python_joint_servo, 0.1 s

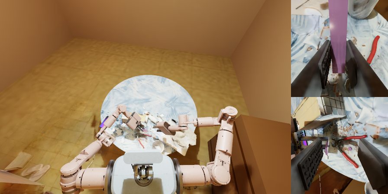R joints 5 62 -16 -113 63 42 127, 399 -119 191, 34 54 -77, -36 -68 -64, 46. L joints -135 -102 126 -60 -62 93 75, 427 10 116, -35 -61 -71, -87 50 0, 18. Camera -69 -9 1258, 62 -1 -78, -2 -100 0
right.servo_j([0.084, 1.086, -0.274, -1.969, 1.106, 0.736, 2.220])
right.gripper.move(0.046)
left.servo_j([-2.352, -1.777, 2.204, -1.052, -1.083, 1.630, 1.306])
left.gripper.move(0.018)

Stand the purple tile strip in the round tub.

right.servo_j([0.026, 1.253, -0.312, -1.934, 0.823, 0.694, 2.531])
left.servo_j([-2.382, -1.799, 2.201, -0.998, -1.089, 1.619, 1.321])
left.gripper.move(0.000)
